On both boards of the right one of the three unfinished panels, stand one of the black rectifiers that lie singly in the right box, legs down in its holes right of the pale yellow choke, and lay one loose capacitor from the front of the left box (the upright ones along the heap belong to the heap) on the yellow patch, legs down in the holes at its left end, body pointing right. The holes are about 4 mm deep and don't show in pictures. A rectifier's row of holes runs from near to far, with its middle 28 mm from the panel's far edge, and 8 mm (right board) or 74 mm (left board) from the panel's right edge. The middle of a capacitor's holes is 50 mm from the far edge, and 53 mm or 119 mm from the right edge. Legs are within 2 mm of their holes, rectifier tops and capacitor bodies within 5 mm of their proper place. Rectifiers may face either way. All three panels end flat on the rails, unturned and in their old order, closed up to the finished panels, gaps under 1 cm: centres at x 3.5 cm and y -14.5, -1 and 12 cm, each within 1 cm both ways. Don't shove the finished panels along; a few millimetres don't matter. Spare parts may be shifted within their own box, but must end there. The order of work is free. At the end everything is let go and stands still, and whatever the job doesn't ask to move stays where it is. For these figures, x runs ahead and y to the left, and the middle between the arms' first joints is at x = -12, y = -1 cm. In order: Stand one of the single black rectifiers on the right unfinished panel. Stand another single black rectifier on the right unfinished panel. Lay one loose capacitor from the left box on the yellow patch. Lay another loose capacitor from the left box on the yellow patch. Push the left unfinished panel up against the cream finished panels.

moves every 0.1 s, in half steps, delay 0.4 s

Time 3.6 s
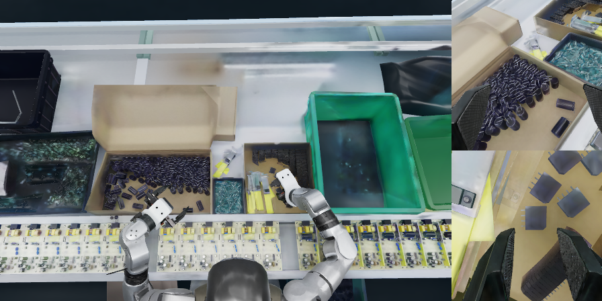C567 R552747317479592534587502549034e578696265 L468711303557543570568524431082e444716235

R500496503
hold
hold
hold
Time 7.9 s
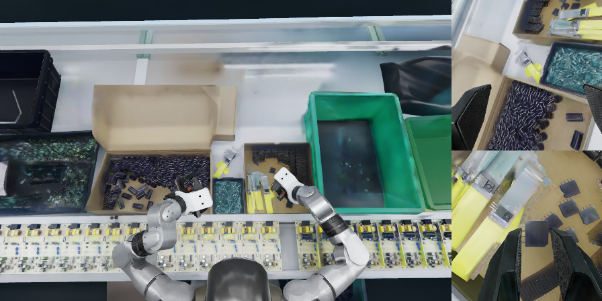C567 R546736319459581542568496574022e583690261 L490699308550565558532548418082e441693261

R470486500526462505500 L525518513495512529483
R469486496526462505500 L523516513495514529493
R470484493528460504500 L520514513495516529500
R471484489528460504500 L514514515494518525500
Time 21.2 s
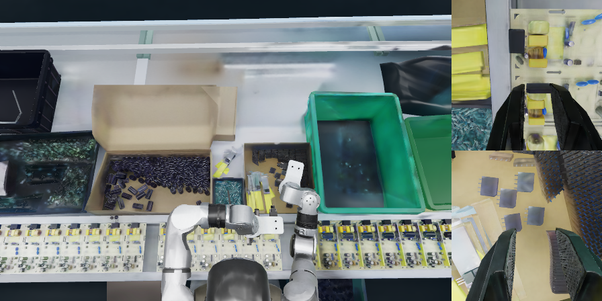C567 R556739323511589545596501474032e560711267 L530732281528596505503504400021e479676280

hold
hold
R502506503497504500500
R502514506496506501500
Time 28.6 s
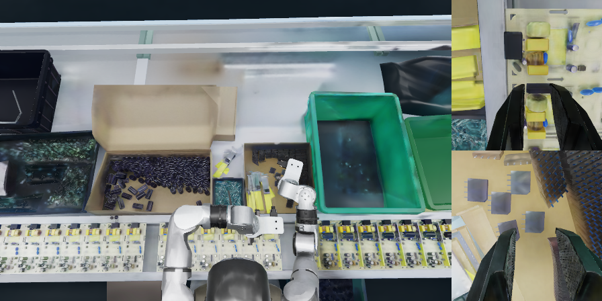C567 R557744325514591539595499468032e561709269 L531736281528596503503502400020e479679280

L500494503
L498500501
L498504501498502501490
L498506501
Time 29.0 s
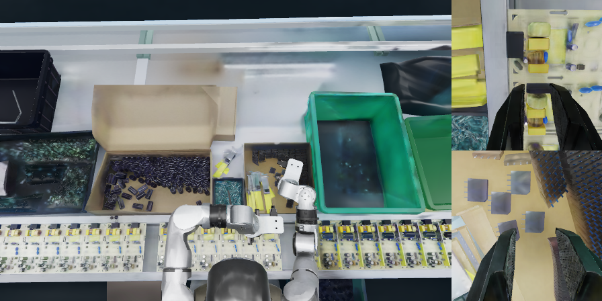C567 R557744325514591539595499468032e561709269 L531734282528596503503502400020e479678280

L498506504
L498506504
L500506503
L500506503
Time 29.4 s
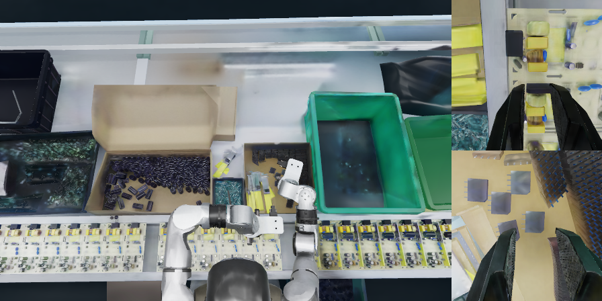C567 R557744325514591539595499468032e561709269 L530734281528596502503501400020e479678280

L500506503
L500504503
L500504503
L500506503
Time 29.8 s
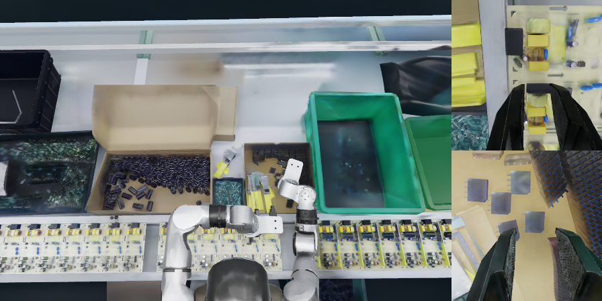C567 R557744325514591539595499468032e561709269 L530735281528596502503501400020e479678280

L498506504
L498506504499500498490
L498508504
L498510501
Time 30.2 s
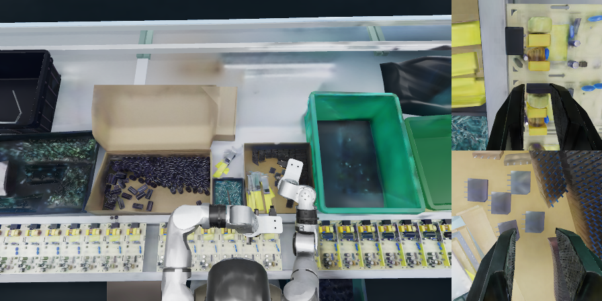C567 R557744325514591539595499468032e561709269 L530736282528596502503501400020e479679280

L500506503
L500504503
L500500500
hold
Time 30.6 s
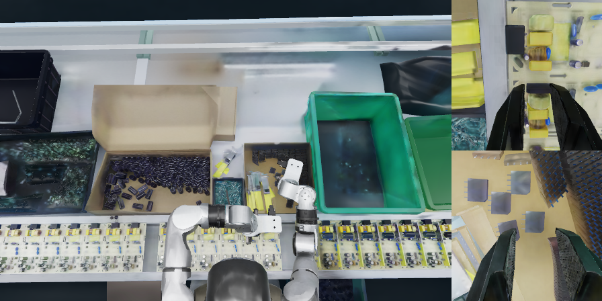C567 R557744325514591539595499468032e561709269 L530737282528596501503500400020e478680280

hold
hold
R500510503501504502500 L501500502500500500506
R501518504501506502500
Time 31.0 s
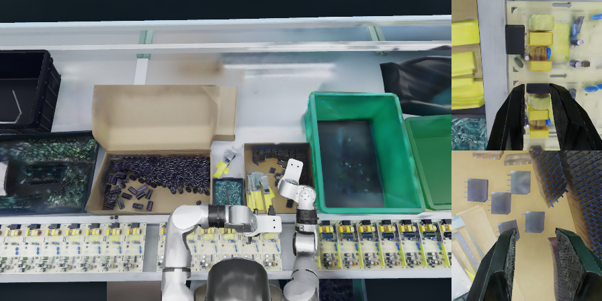C567 R557744325514591539595499468032e561709268 L530737282528596501503500400020e478680280

R502524503500508500500
R504522502499506498500
R504520502
R505518504
R505516504
R508514504
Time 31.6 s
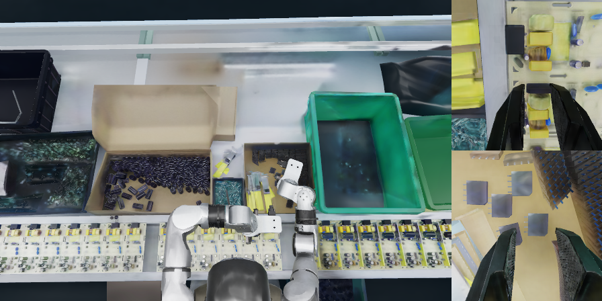C567 R556747326514591539594501466032e561710268 L530737282528596501503500400021e478680280

R507514502
R506512501
R505510496
R504508495496500498495 L500500500500500500514
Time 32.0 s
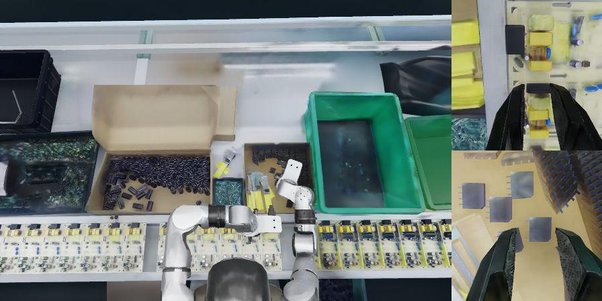C567 R557749327514591540593501464032e560709268 L530737282528596501503500400021e478680280

R504508495496500498495 L500500500500500500509
R504506495496500498493
R504506495496498498493
R502506496497498500493
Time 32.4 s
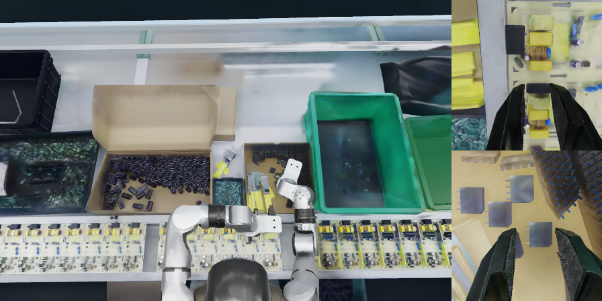C567 R557750327514591540593501464031e561709269 L530737282528596501503500400022e478680280

R502504496499498498493
R499504498500500500493
R499502498500500500493
R496504498498500501493
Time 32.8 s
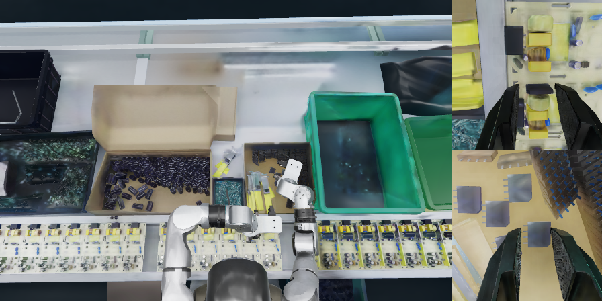C567 R557750327514591539593501464022e561709269 L530737282528596501502500400030e478680280

R496504498498500501494
R498504497498500501494
R498504497498500501495
R500504497500500500495
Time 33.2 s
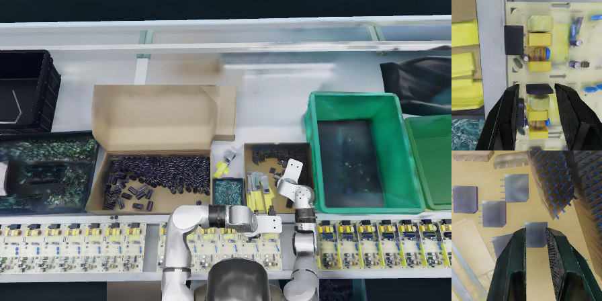C567 R558750327515591539594500465014e561709269 L530737282528596501502500400030e478680280

R500504497500500500495
R500502497500500500495
R504504495
R506504495
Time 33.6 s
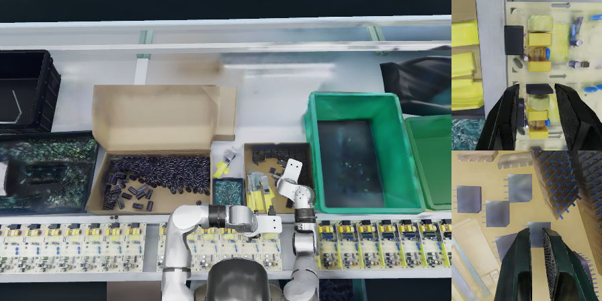C567 R557750327514591539594501465007e561709269 L530737282528596501502500400030e478680280

R506504495
R505504496
R505504496
R505504496
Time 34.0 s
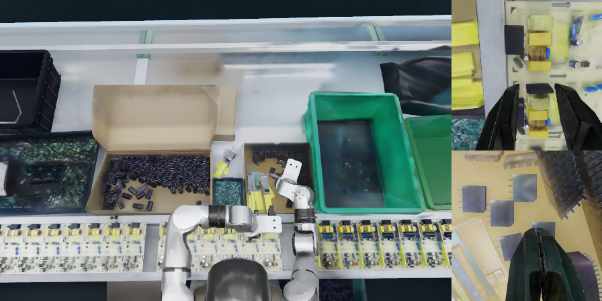C567 R556750328513591540594502465000e561709269 L530737282528596501503500400030e478680280

R505504496
R505504496
R505504496
R505504496
R505504496
R505504496
R502490499
R500478500500500500500
R500470497492500503531
R494464502489500509531
R492460503483500511521
R496464501481502512500
R497478502489500509500
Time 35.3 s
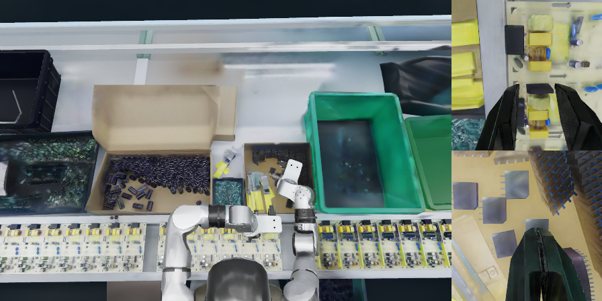C567 R558749326515592537594498465009e560708270 L530737282528596501503500400030e478680280

R498494507498500507500
R495498514
R498496517
R498490517506502501500
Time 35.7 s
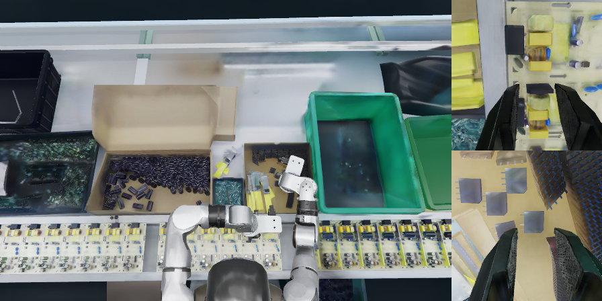C567 R558745325512596525594498465030e560703273 L530737282528596501503500400030e478680280

R498484517507502500500
R497482515507500500500
R495482516508500501500
R494484515507500502500
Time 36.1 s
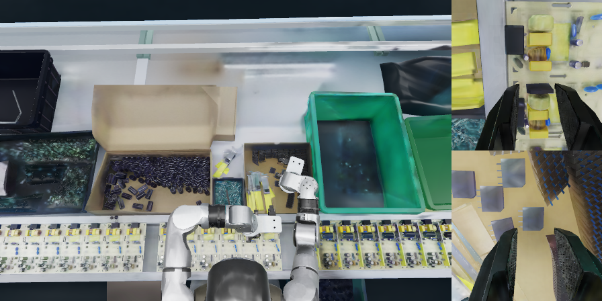C567 R558747324510597523594498465030e560702274 L530737282528596501503500400030e478680280

R497486512
R499490508
R500496503
hold
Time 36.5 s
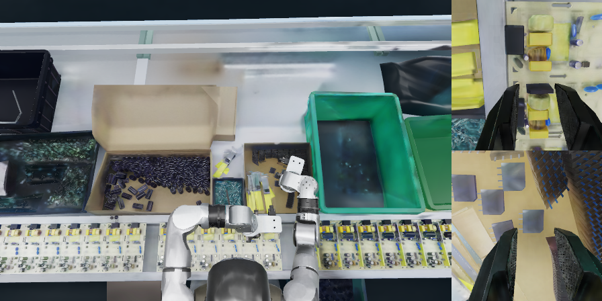C567 R558747325511596525593499464030e560702274 L530737282528596501503500400030e478680280

hold
R502508503
R502516503
R506516501
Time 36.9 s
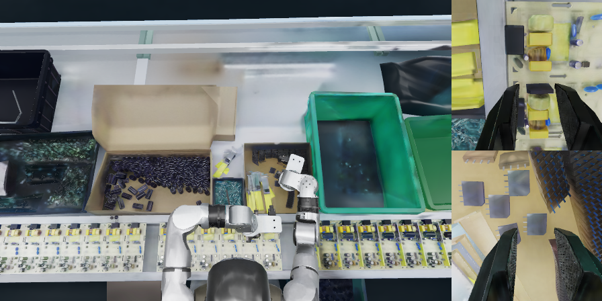C567 R557746326510596526593500464030e560701274 L530737282528596501503500400030e478680280

R504514502
R504514502
R502516503
R502514503
R504514502
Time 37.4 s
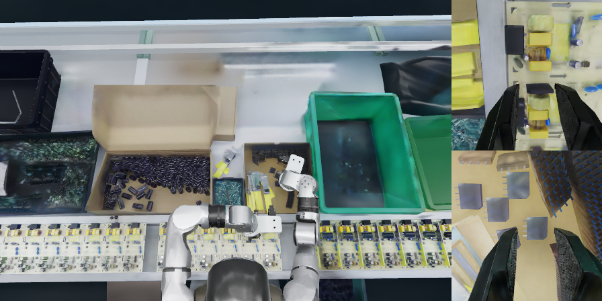C567 R557747327510596526593500464030e560701275 L530737282528596501503500400030e478680280

R504512502
R503508500
R503504500
hold
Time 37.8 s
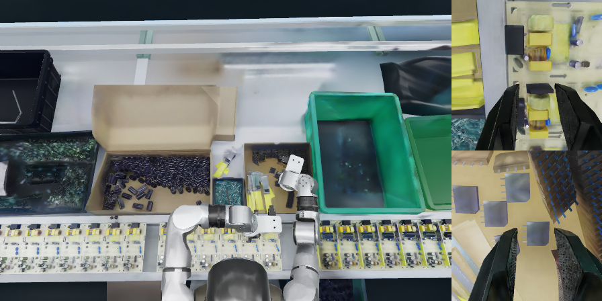C567 R558750327510596526593500464030e560700275 L530737282528596501503500400030e478680280

hold
hold
hold
R502500499500500500495
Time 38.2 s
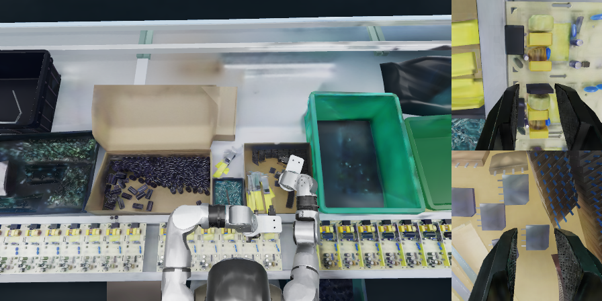C567 R558751328510596526593500464030e559700275 L530737282528596501503500400030e478680280

R500500500500500500495
R500500500500500500493
R499502498500500500493
R499500498500500500493
R499500498500498500493
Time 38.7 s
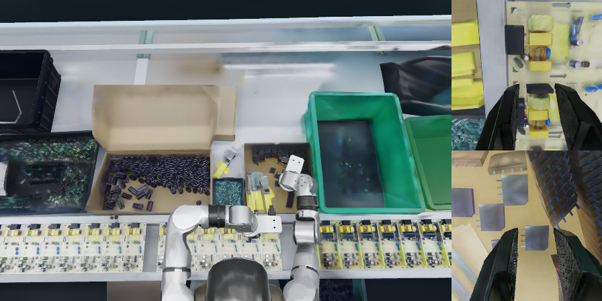C567 R558751328510596526593500464026e559699275 L530737282528596501503500400030e478680280

R499502498500498500495
R499504498498500501495
R500502500500500500506
hold
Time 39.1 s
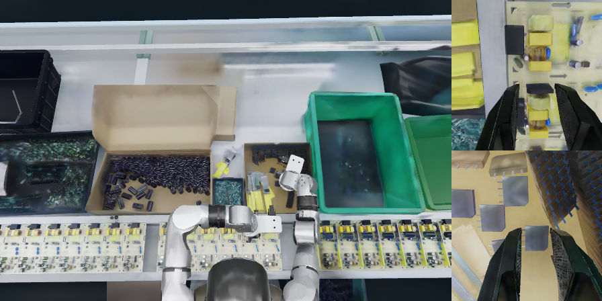C567 R558751328510596527593500464022e560700275 L530737282528596501503500400030e478680280

hold
hold
R499486498 L497486500
R498472497 L494472499
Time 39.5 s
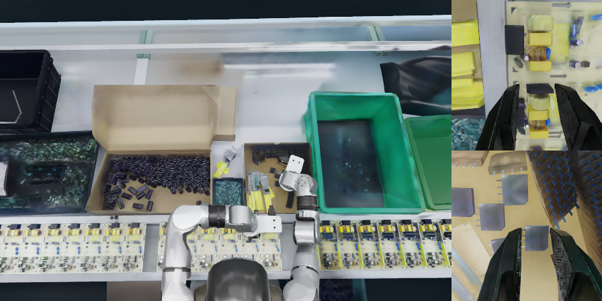C567 R558751328510596526593500464022e560700275 L530737282528596501503500400030e478680280

R496450495 L490454497
R494434495 L487444493
R492444499511488501500 L473458481499510496500
R489460506523474500500 L460476465500520493500
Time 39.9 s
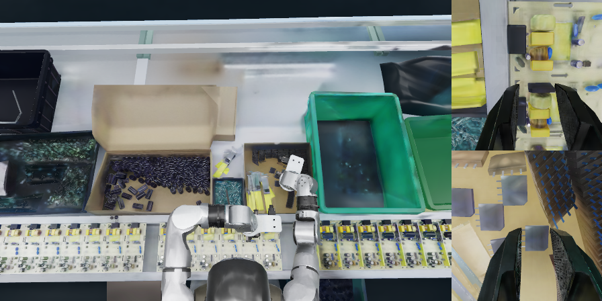C567 R559749327512596526594498465022e560700275 L529735283528596502503501400030e478678280

R490470510532466496500 L443488458498524494500
R493470513535464493500 L436490463499522496500
R488470514537464492500 L430486481502518499500
R489472511535466490500 L428484495501516502500
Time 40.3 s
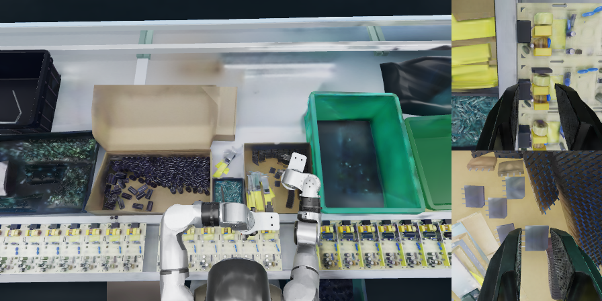C567 R558741327511594531595499470022e561702273 L525727281530595501500501400030e472674279

R488476507534466492500e546508465 L433476518502512503500e442470467
R485476507534464492500e550502464 L441472535502508506500e454464467
R481478505534464492500 L454470548503506508500
R470480503532462493500 L459472554502504509500
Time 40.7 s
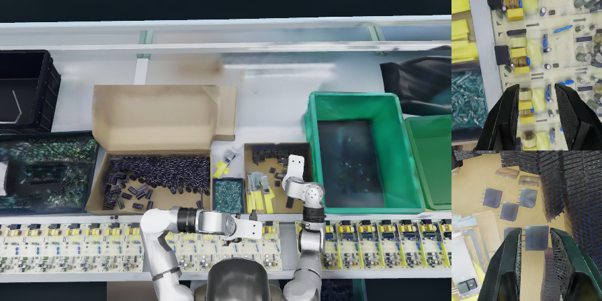C567 R557738328506586551599500490022e566706268 L512725277531595497490500401030e460672276

R478476501534464492500 L473468566504506502500
R480474500533464490500 L479466571506508498500
R479472499533466490500 L494470565508514491500
R477470500533466490500 L505472556507516487500
